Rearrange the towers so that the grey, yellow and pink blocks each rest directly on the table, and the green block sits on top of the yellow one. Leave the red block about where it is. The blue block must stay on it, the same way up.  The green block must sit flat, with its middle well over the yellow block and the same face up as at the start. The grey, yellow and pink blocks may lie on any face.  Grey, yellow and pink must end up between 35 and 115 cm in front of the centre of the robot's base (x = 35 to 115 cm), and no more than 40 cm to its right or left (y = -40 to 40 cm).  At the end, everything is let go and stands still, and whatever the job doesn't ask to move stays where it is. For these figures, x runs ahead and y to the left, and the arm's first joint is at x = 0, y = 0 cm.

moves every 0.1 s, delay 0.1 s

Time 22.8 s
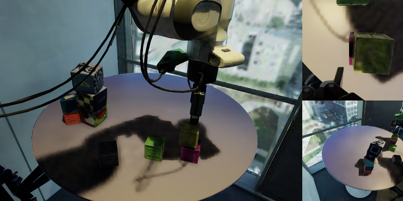C529 R537574359500600500528500596088e446458300

R498499500
R498499500
R498499499
R499499499
R499499499
R499499499
R499499499
R499499499
R499499499
R499499499
R499499499
R499499499
R499508499500502500500
R500518500500504500500
R500528500500504500500
R503535502501505499500
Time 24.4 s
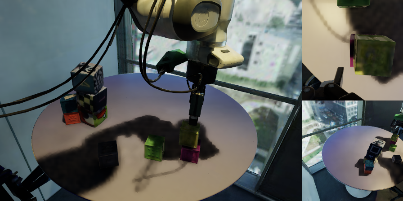C529 R535575359499600500528501596088e446458300

R504537503501504498500
R505537503501503498500
R504531501501502498500
R504525500501502497500
R505517500501502497500
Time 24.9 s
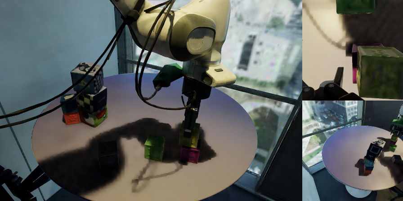C529 R533586358497600499530502595088e449461301

R506511501501502497500
R507507502501502497500
R508506502501502497500
R508506502501502497460
R506506502501502497460
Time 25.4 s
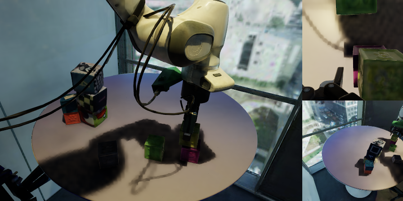C529 R534588358498600500531501595087e449462301

R504506502500501498460
R502504502500500499460
R501501502499500499460
R500499501499500500460
R500499501499500500460
